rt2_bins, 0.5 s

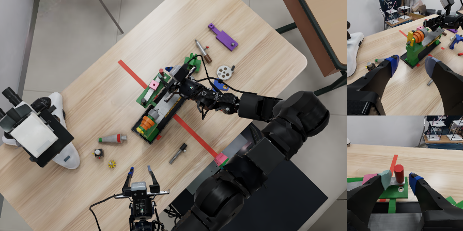R 426 -52 127, 93 12 -34, 13 -99 -2, 31. L 219 238 220, 76 -61 -24, -63 -78 0, 44. Camera 67 239 1402, 17 -16 -97, -69 -72 0

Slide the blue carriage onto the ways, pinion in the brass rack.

0 95 113 142 117 159 138 51 128 128 128 128 128 128 142
